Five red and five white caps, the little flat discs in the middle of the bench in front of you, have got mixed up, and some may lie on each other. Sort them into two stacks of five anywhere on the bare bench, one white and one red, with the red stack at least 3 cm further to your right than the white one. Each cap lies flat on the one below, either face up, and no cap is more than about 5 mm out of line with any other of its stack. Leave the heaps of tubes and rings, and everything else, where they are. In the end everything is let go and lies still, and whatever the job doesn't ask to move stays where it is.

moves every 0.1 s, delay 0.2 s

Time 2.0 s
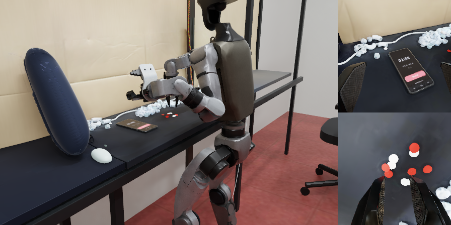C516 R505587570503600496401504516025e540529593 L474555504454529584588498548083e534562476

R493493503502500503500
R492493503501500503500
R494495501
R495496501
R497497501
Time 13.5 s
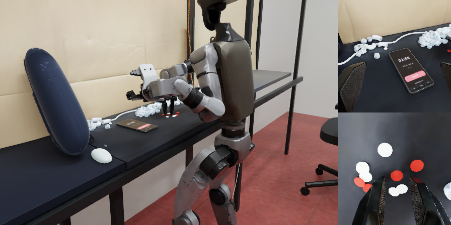C516 R500598575500600497413502549021e538539587 L474555504454529584588498548083e534562476

R501502500
R501502500
R501502500
R501499500500500499506
R501496500
R502492500
R501488500
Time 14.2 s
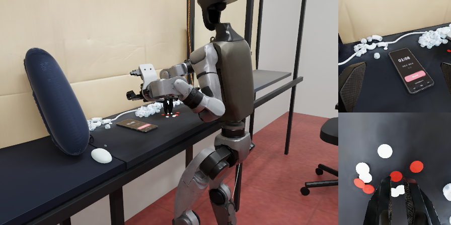C516 R500598575500600498413501549011e539539588 L474555504454529584588498548083e534562476

R511487507
R521489513
R528495518
R529501514
R517503509
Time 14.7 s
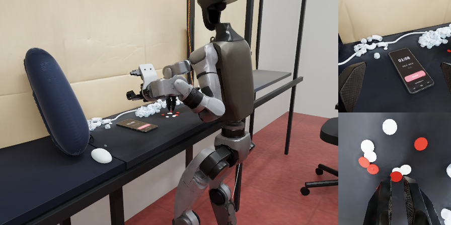C516 R505594580501600499413501550011e542537592 L474555504454529584588498548083e534562476

R505502503
R498500497
R498499498
R498498499
R499498499
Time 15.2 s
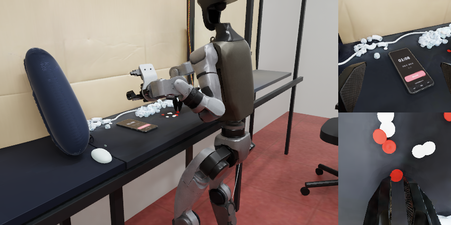C516 R511596583501600498413502549011e548538596 L474555504454529584588498548083e534562476

R499498499
R499499499
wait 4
R501501501
R502502502
R502502502
R501502503
R500501502
R501501502
